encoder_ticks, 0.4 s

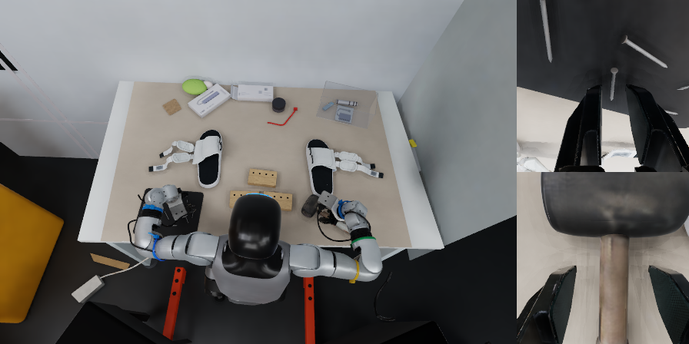R joints -7 -77 6 -11 23 31 63, 228 -242 23, 21 42 -88, 89 -46 -1, 54. L joints -5 68 8 2 58 -57 -61, 233 329 15, 29 18 -94, -52 86 0, 17. Camera -175 -16 1037, 48 3 -88, 10 -99 2
1974,1175,2112,1928,2308,2400,2768,54,1996,2817,2144,2070,2705,1395,1359,17

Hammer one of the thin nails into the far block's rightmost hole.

1973,1176,2114,1928,2307,2400,2768,14,2000,2815,2144,2065,2705,1399,1359,0
